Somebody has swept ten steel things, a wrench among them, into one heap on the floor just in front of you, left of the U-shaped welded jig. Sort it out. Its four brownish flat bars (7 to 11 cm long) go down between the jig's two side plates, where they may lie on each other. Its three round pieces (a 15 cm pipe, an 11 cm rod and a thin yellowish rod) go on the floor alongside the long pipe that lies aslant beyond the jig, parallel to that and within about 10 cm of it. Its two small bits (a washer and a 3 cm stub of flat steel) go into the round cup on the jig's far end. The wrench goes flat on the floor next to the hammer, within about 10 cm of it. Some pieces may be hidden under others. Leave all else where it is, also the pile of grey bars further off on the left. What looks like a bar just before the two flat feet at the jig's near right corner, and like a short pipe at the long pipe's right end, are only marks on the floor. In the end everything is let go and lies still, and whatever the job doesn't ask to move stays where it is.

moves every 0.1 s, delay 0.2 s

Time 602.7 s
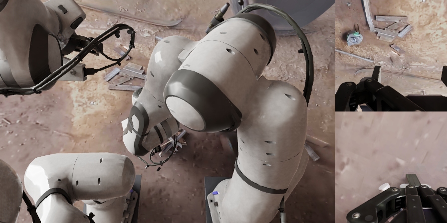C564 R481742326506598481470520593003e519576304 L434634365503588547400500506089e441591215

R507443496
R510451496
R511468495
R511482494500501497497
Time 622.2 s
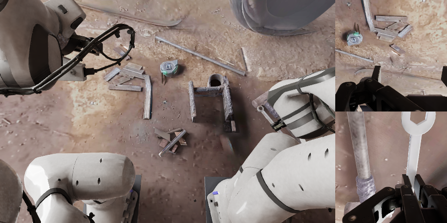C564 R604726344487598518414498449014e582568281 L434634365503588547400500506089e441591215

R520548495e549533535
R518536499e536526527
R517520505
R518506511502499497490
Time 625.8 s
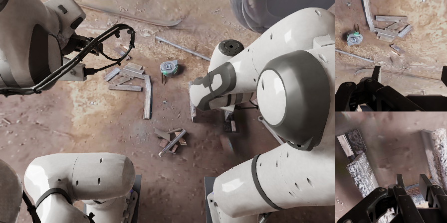C564 R534714366499600508407496536030e552564287 L434634365503588547400500506089e441591215

R453522433493523499500
R468526445494520499500
R478531453494518499500
R490532462494514499500
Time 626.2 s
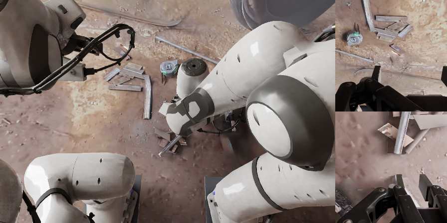C564 R511717350499600505418496558030e547564285 L434634365503588547400500506089e441591215

R498531469493511498500
R505526474493507498500
R508521478494504498500
R509516480494503497500
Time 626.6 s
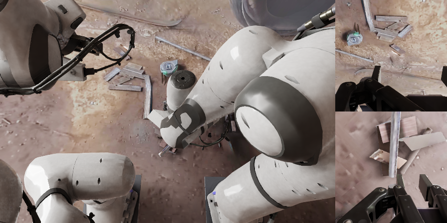C564 R504722344498600505426495567030e543564288 L434634365503588547400500506089e441591215

R509514481494502497500
R509513481494502497500
R509513481494501497500
R509512482495501497500
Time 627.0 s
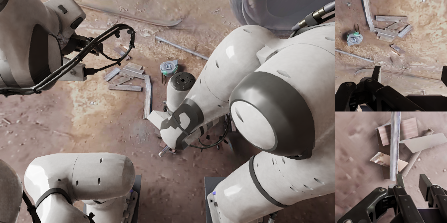C564 R504723343498600505427495569030e542565290 L434634365503588547400500506089e441591215

R508509486496501498500
R506504492497501499500
R504500497
R502498500
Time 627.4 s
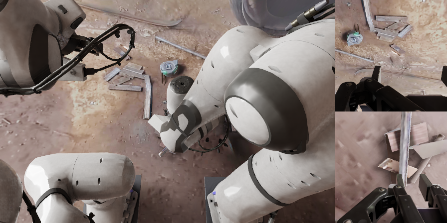C564 R505727339499600501428499570030e540565292 L434634365503588547400500506089e441591215

R502497502
R501497502
R501497502
R501497502
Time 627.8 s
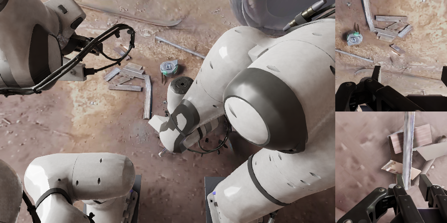C564 R505727338500600499429500570030e540566292 L434634365503588547400500506089e441591215

R500497502
R500498501
hold
hold
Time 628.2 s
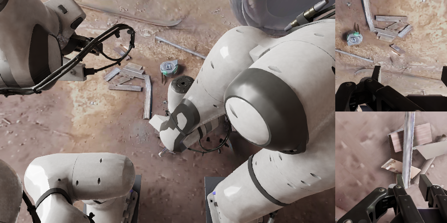C564 R506727338500600499428500570030e540565292 L434634365503588547400500506089e441591215

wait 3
R497502496
R494504493
R486510485
R479516477
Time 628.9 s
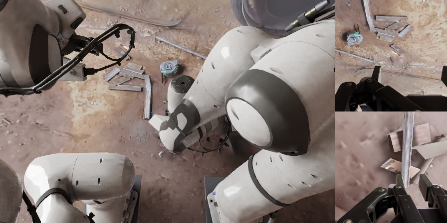C564 R505726338499600500428500569030e540565291 L434634365503588547400500506089e441591215

R478520478
R480523482
R486524489
R491524495
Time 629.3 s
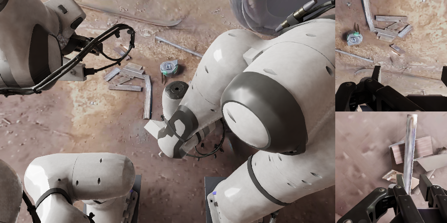C564 R502728333500600499428501569030e538566293 L434634365503588547400500506089e441591215

R494522500
R494521502
R493519502
R492518502
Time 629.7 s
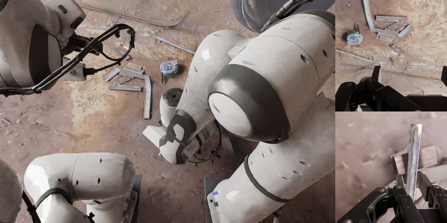C564 R501733331501600499428501569030e534568297 L434634365503588547400500506089e441591215

R492516501
R493515501
R493513502
R494510502
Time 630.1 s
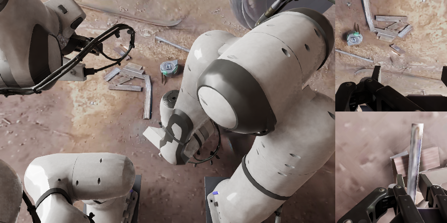C564 R500736331501600498428502569030e531570300 L434634365503588547400500506089e441591215

R494509502
R494507502
R494507501
R494507501
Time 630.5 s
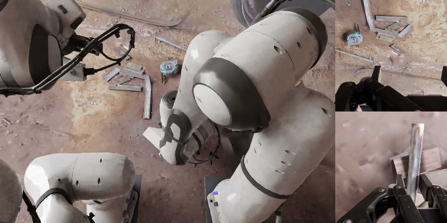C564 R500737331501600498428502569030e530571302 L434634365503588547400500506089e441591215

R495507500501500500469
R497505500501500500469
R498503501501500500472
R499501501500500500482
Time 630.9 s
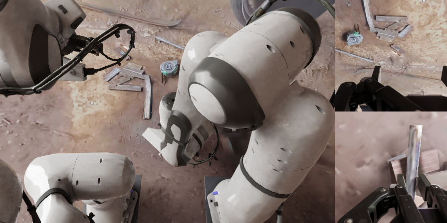C564 R499738331500600499428500569023e529572303 L434634365503588547400500506089e441591215

R500500500500500500484
R500500500500500500484
R500500500500500500484
hold
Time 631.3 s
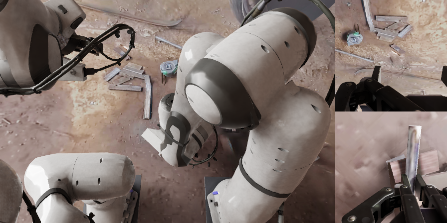C564 R499739331500600500428500569016e528572302 L434634365503588547400500506089e441591215

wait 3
R500494500
R500488500
R500470500
R500452500
R503444501
R506442501
R510455498
R513470495
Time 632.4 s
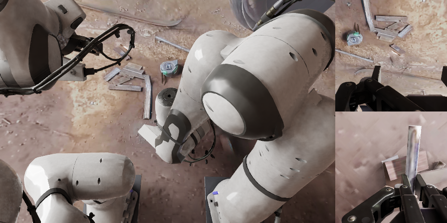C564 R496731332500600499429500570016e533568297 L434634365503588547400500506089e441591215

R513482493
R513489493
R511492494
R509492495
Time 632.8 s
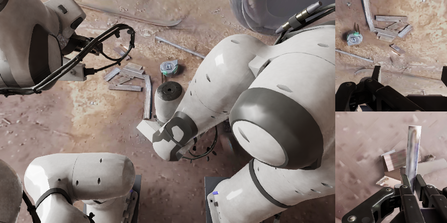C564 R496724333499600501429499570016e540565287 L434634365503588547400500506089e441591215

R507492497
R504492499
R502494500
R501497500
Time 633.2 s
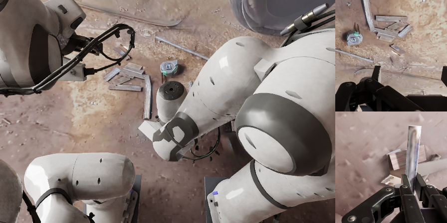C564 R498723331500600500428501570016e542564285 L434634365503588547400500506089e441591215

hold
hold
R499502501
R499502501
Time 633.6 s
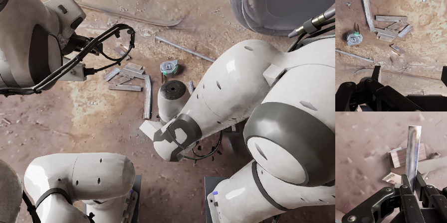C564 R499721331500600500428500569016e543563282 L434634365503588547400500506089e441591215

R499502501
R499502501
R499502501
R499502501
R499502501
R500497507500496500490
R502492513500492500490
R510482532500481500490
R517474549500471500490
R525476568500462500490
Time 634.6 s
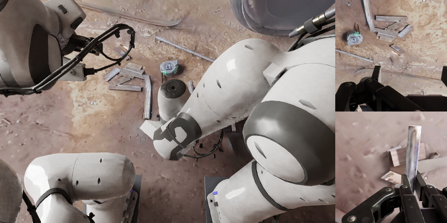C564 R499721333500600500424500565016e544563283 L434634365503588547400500506089e441591215

R530481580501457500490
R533489585501454499490
R533498587500453498490
R532504588500452497490
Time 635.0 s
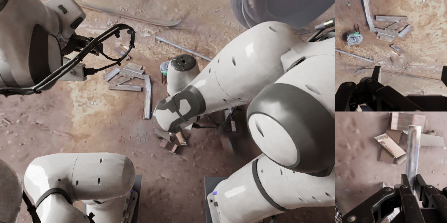C564 R506714352498600500406498534016e546564285 L434634365503588547400500506089e441591215

R530508590500452497490
R529510591499451497490
R528510591499451498490
R528511592499452498490
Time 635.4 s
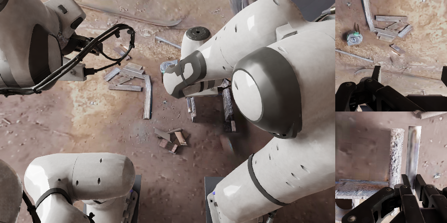C564 R517712377498600501401499486016e545566297 L434634365503588547400500506089e441591215

R527511592499452499490
R526513592499454499490
R524515591499457499490
R520523584499465499490
